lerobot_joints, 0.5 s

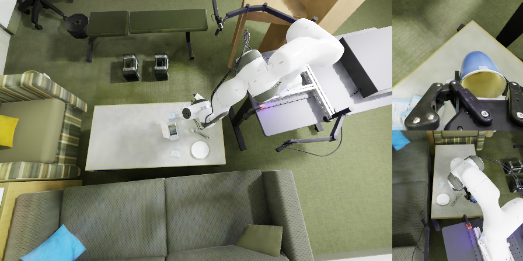R joints 25 76 -22 -91 12 131 -32, 454 -45 94, -48 -32 -82, -55 84 0, 62. Camera 652 426 1251, -7 -27 -96, -97 24 0
{"j1.pos": 24.6, "j2.pos": 75.7, "j3.pos": -22.0, "j4.pos": -91.3, "j5.pos": 11.9, "j6.pos": 131.4, "j7.pos": -32.1, "grip.pos": 71}

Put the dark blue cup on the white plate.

{"j1.pos": 24.7, "j2.pos": 75.3, "j3.pos": -21.9, "j4.pos": -91.9, "j5.pos": 12.1, "j6.pos": 132.0, "j7.pos": -32.7, "grip.pos": 25}
